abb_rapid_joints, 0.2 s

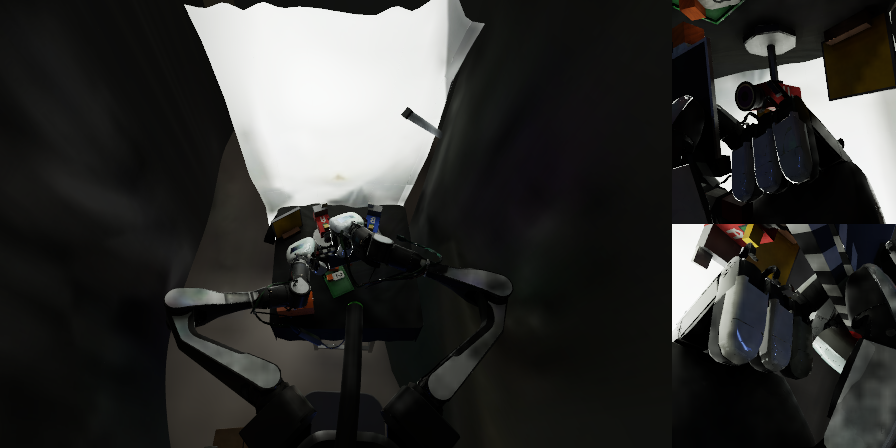R joints 3 -76 52 -48 -41 4, 422 31 196, -25 56 -79, -94 -33 6, 10, tips 34 87 63, 35 53 68, 21 72 4, 37 72 -9, 51 70 -22. L joints 20 -58 33 87 70 -78, 407 67 139, 23 -83 -50, 96 29 -4, 3, tips 28 -86 78, 25 -56 79, 14 -73 20, 29 -74 7, 44 -78 -6. Camera -118 18 1182, 54 2 -84, 1 -100 -1
T_ROB_R: MoveAbsJ [3.4,-75.6,52.1,-48.5,-40.6,3.8], vmax, fine, tool0;
T_ROB_R: g_MoveTo 10.4;
T_ROB_R: Set_thumb [34.2,87.1,62.7];
T_ROB_R: Set_index [34.7,52.6,68.2];
T_ROB_R: Set_middle [20.5,71.5,4.3];
T_ROB_R: Set_ring [37.2,71.7,-9.2];
T_ROB_R: Set_little [51.5,70.3,-22.4];
T_ROB_L: MoveAbsJ [20.5,-58.5,32.5,86.7,70.4,-78.3], vmax, fine, tool0;
T_ROB_L: g_MoveTo 3.3;
T_ROB_L: Set_thumb [27.8,-86.5,77.8];
T_ROB_L: Set_index [25.3,-56.0,79.3];
T_ROB_L: Set_middle [13.8,-73.0,20.4];
T_ROB_L: Set_ring [29.3,-73.6,7.5];
T_ROB_L: Set_little [44.1,-77.8,-5.6];

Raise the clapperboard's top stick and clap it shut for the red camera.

T_ROB_R: MoveAbsJ [3.9,-75.4,52.1,-48.8,-39.6,3.8], vmax, fine, tool0;
T_ROB_R: g_MoveTo 6.1;
T_ROB_R: Set_thumb [34.2,87.2,62.7];
T_ROB_R: Set_middle [20.5,71.5,4.2];
T_ROB_L: MoveAbsJ [21.2,-58.6,32.7,85.4,70.8,-77.2], vmax, fine, tool0;
T_ROB_L: g_MoveTo 0.0;
T_ROB_L: Set_thumb [27.8,-86.6,77.8];
T_ROB_L: Set_index [25.3,-55.9,79.4];
